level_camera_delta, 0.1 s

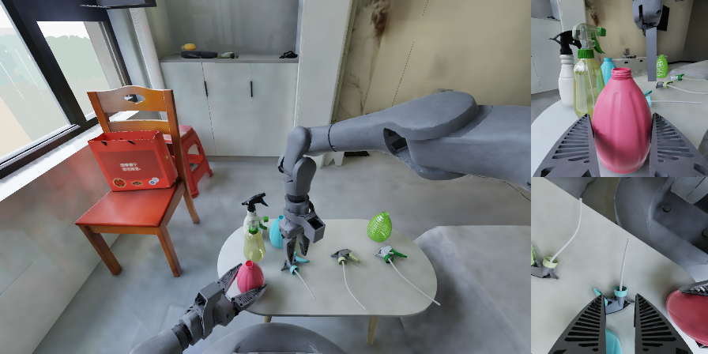R 101 633 428, 6 99 -10, -84 0 -55, 50. L -51 681 381, 63 26 74, 76 0 -65, 101. Base. Camera 735, 0 58 81, 100 1 0

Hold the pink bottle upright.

R498522504500501500496 L500501500500500500459 B500500500
